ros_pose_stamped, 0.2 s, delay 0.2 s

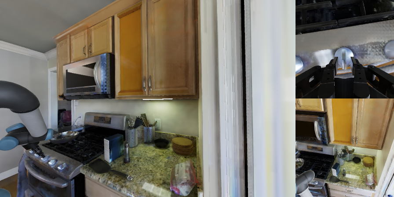R 316 627 41, 45 0 -89, -12 -99 -6, 26. Camera -24 -474 476, 90 43 0, 43 -90 -2
pose: {position: {x: 0.3162, y: 0.6270, z: 0.0407}, orientation: {x: -0.970, y: 0.065, z: -0.233, w: 0.014}}
gripper: {position: 0.0262}

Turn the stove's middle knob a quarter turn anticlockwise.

pose: {position: {x: 0.3206, y: 0.6267, z: 0.0363}, orientation: {x: -0.970, y: 0.063, z: -0.232, w: 0.015}}
gripper: {position: 0.0261}
